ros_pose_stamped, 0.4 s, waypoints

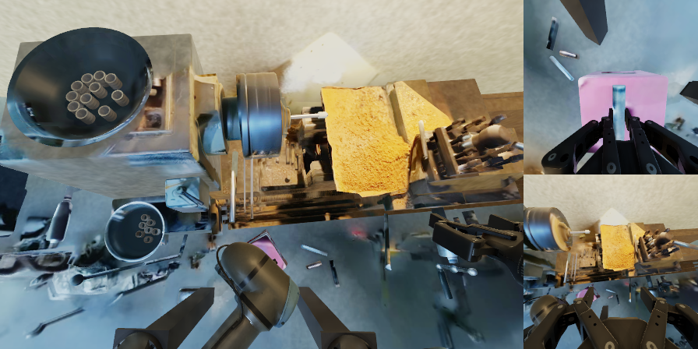R 376 -375 1265, 45 -3 -89, -2 -100 3, 88. L 202 -63 307, 0 0 -100, -53 85 0, 24. Camera 343 -60 1646, 27 2 -96, 1 -100 -1
right_pose: {position: {x: 0.3758, y: -0.3750, z: 1.2648}, orientation: {x: 0.973, y: -0.005, z: 0.232, w: 0.014}}
right_gripper: {position: 0.0875}
left_pose: {position: {x: 0.2024, y: -0.0627, z: 0.3066}, orientation: {x: -0.276, y: 0.961, z: -0.002, w: 0.002}}
left_gripper: {position: 0.0244}

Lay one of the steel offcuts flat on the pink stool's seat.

right_gripper: {position: 0.0876}
left_pose: {position: {x: 0.2012, y: -0.0611, z: 0.2904}, orientation: {x: -0.276, y: 0.961, z: 0.000, w: 0.001}}
left_gripper: {position: 0.0000}
